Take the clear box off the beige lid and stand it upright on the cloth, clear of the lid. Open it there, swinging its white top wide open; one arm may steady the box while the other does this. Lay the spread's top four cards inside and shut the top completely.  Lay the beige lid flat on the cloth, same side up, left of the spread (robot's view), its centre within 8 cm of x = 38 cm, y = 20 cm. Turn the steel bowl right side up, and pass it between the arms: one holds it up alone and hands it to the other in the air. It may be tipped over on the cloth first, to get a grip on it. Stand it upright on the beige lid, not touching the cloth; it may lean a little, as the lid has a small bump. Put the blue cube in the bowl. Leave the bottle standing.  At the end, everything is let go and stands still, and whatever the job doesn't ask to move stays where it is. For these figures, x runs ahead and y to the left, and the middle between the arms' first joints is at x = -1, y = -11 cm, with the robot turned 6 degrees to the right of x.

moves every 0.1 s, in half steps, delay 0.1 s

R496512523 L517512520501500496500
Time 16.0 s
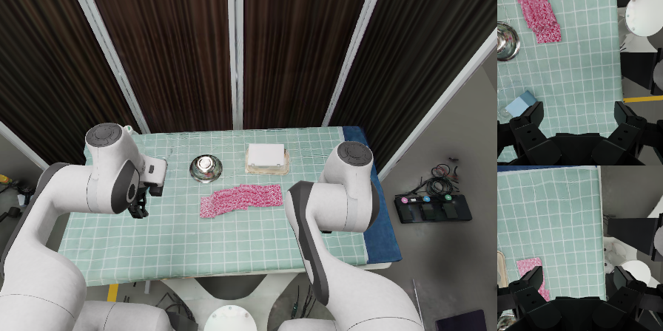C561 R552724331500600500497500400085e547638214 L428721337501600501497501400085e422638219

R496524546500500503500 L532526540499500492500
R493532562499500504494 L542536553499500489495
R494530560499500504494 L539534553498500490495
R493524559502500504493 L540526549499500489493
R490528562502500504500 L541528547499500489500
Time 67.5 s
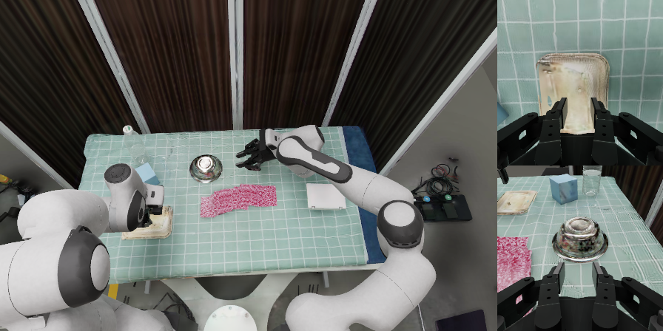C561 R489780406416554498498501600034e598707312 L413779346500600500505500400029e419632269

R489512501 L527494567498500509500
R486514504 L527496564499500507500
R486516504 L524496559501500506500
R486516504 L522494558499500507500
R487514503e487496510 L527492561499502507500
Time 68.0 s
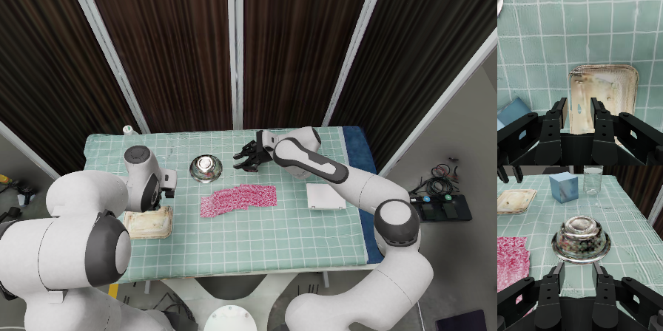C561 R487783406416554498498501600034e597708313 L419778361493600500505500400029e425634278

R486514504e484494510 L527494561499502507500
R489514504 L524496559499500507500
R489512504 L524494562499500507500
R492514504 L525494560498500509500
R489514504 L524492562498500509500
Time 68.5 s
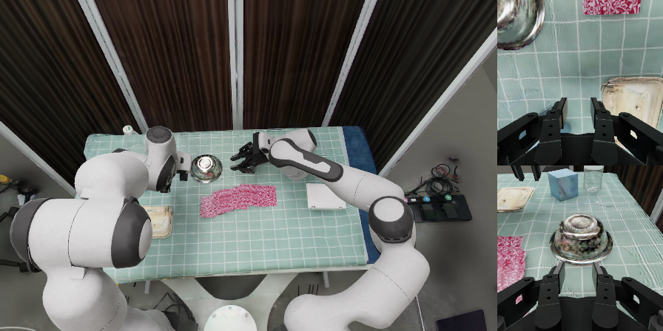C561 R484785406416554498498501600034e594708315 L426776377487599500504500400029e431638288

R489512504 L524494562499502507500
R489510504 L524494562499502507500
R492510504 L524494559499500507500
R492512504e488494508 L525492560499500507500
R492512504e486492507 L525492560499500507500
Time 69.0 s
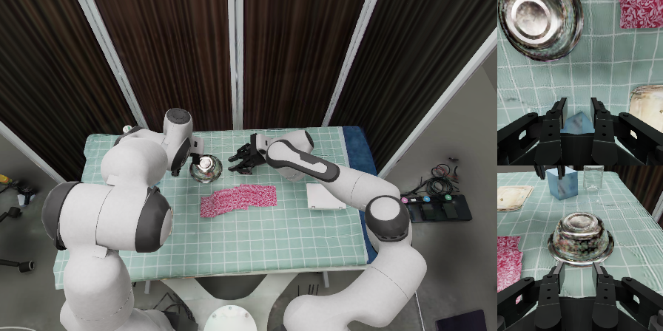C561 R481788406416554498498501600034e593709316 L433775392480598499503500400029e437644297

R492508504 L522496555499500507500
R495504503 L515498538
R497506503 L514502527499502504500
R497506503 L512504523
R493506502 L517504527500502503500
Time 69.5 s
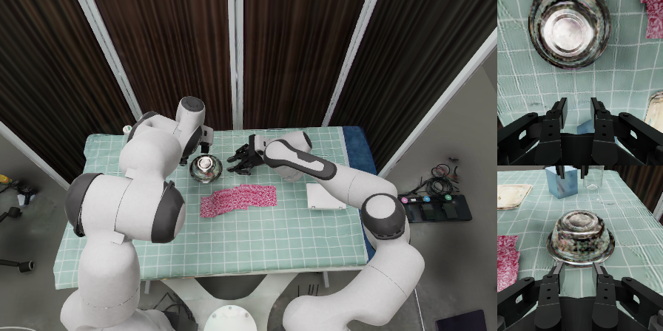C561 R480789406416554498498501600034e591708317 L437774403476597499502499400029e442649303

R496506502 L513504516
R497506503 L509506505
R497504503 L506510499
R497504503e492492504 L509514502
R496504502e491492505 L509514505
